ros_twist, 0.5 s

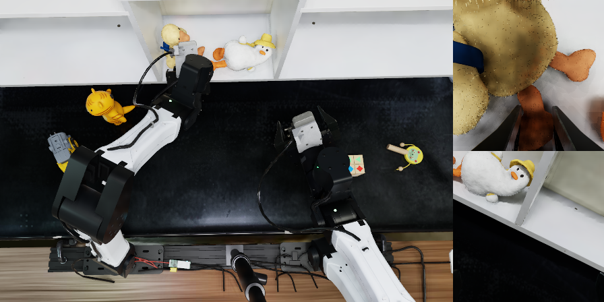R 314 -185 169, 94 15 -29, 26 -90 35, 92. L 482 80 108, 81 6 -58, 7 -100 -1, 21. Camera 58 -2 880, 25 -2 -97, -2 -100 1

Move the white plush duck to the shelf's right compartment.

right_twist: {linear: {x: 0.119, y: 0.106, z: 0.001}, angular: {x: -0.90, y: 0.40, z: 0.48}}
right_gripper: {position: 0.092}
left_twist: {linear: {x: -0.164, y: -0.023, z: 0.090}, angular: {x: 0.01, y: 0.01, z: 0.01}}
left_gripper: {position: 0.000}
